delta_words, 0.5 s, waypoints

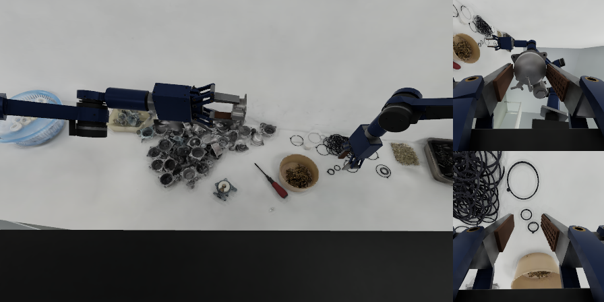R 452 722 393, 0 100 0, 4 0 -100, 41. L 18 386 355, 100 8 -4, 8 -100 2, 50. Base. Head 0 58. Camera 778, 0 85 52, 100 0 0

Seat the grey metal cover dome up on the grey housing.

R right 0 tipaway 0 open 2 L right 37 down 17 near 86 tipaway 22 cw 19 tipleft 1 close 41 E500499
